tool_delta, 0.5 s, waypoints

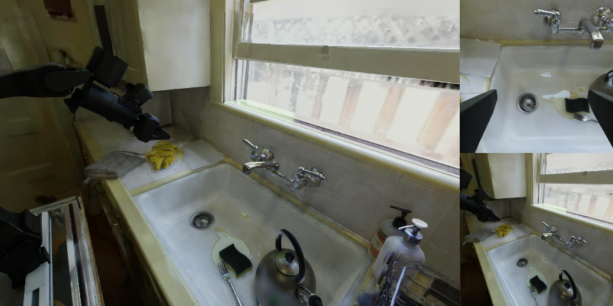R -189 217 536, 61 61 51, 64 0 -76, 86. Camera 704, 2 46 89, 100 -5 0

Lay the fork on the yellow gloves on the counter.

R459535549482493523451
